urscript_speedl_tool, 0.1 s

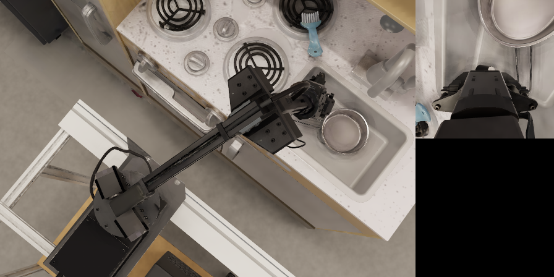R 214 877 243, 18 92 36, -41 40 -82, 44. Camera 842, 0 99 17, 100 0 0

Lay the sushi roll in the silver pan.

speedl(in_tool([-0.012, 0.025, 0.028, 0.00, 0.00, 0.00]), a=5)
rq_move(30)
